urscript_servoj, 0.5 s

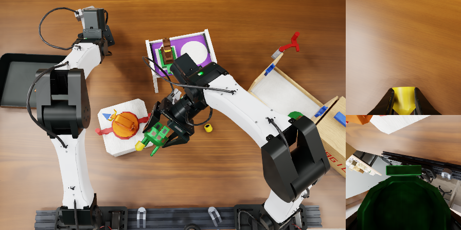R joints 34 109 81 -62 -55 54, 207 64 160, -47 68 -56, -48 -74 -48, 64. L joints 0 139 98 -7 -16 -15, 601 281 20, 64 25 -72, 35 -94 -1, 20. Camera 29 22 903, 30 0 -95, -1 -100 0
servoj([0.5970, 1.8974, 1.4116, -1.0774, -0.9614, 0.9387]) # right
rq_move(84) # right
servoj([-0.0027, 2.4322, 1.7109, -0.1212, -0.2712, -0.2654]) # left
rq_move(202) # left

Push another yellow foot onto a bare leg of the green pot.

rq_move(117) # right
servoj([-0.0048, 2.4031, 1.7189, -0.1335, -0.2727, -0.2665]) # left
rq_move(235) # left
